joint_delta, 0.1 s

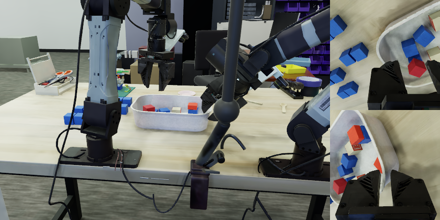R joints 64 59 27 -20 24 94, 193 -28 58, 62 32 -72, -40 -66 -64, 17. L joints -19 100 88 -79 -2 12, 298 151 117, -1 4 -100, -51 -86 -3, 46. Camera -547 22 349, 93 10 -36, 11 -99 0

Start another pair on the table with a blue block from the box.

R500500500500500500499 L469473478532513614499
